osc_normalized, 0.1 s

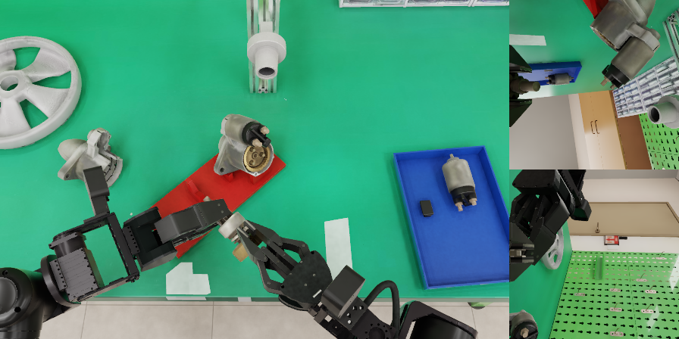R 394 31 218, 66 75 4, 75 -66 2, 8. L 437 81 188, 50 -84 -22, -8 -30 95, 28. Camera 155 3 885, 46 3 -89, 2 -100 -2

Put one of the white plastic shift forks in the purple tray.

[-0.013, -0.020, 0.054, -0.007, 0.005, -0.002, 1.00, -0.002, -0.003, 0.006, -0.004, -0.001, -0.002, 1.00]
